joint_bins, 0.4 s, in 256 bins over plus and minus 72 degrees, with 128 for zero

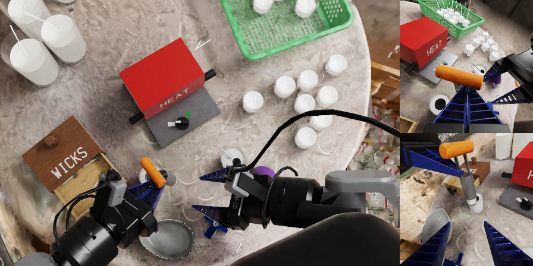R joints -6 -51 57 -122 1 14 -51, 246 2 112, 49 76 -43, 76 -61 -23, 58. L joints -26 74 -64 -121 -19 -4 6, 292 60 167, 35 -83 -43, -81 -50 31, 4. Camera 184 30 1044, 18 -8 -98, -41 -91 0

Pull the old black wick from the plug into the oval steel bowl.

144 95 120 117 104 93 151 103 140 116 135 137 145 114 115 0
